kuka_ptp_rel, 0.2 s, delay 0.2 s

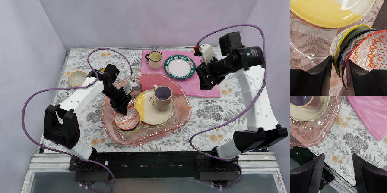R joints 9 87 109 -88 -20 -30, 270 -218 302, 35 39 -85, 70 -71 -3, 50. L joints -21 90 72 -66 35 37, 223 138 133, -11 -56 -82, -83 -40 39, 23. Camera -186 20 958, 51 2 -86, 0 -100 -2

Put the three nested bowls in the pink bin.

R: GRIP(50.0)
L: PTP_REL {A1 -0.25, A2 0.23, A3 -2.42, A4 2.87, A5 0.11, A6 0.39}
L: GRIP(0.0)
